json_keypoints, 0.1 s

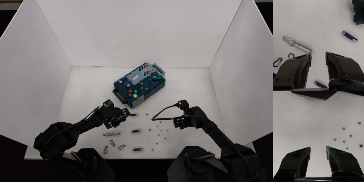R 183 -259 148, -2 0 -100, -17 99 0, 31. L 232 121 122, 16 3 -99, 53 -85 6, 29. Camera -127 5 1078, 51 0 -86, -3 -100 -2
{"right": {"points": [184.6, -258.6, 268.4, 187.0, -284.2, 148.4, 178.6, -233.8, 148.4]}, "left": {"points": [213.3, 117.7, 240.5, 245.1, 100.2, 123.5, 219.2, 141.6, 120.5]}}

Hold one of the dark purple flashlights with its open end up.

{"right": {"points": [186.8, -258.7, 271.9, 190.6, -283.8, 151.9, 182.3, -234.3, 151.8]}, "left": {"points": [215.1, 91.4, 233.5, 247.1, 79.9, 115.9, 214.5, 115.5, 113.5]}}
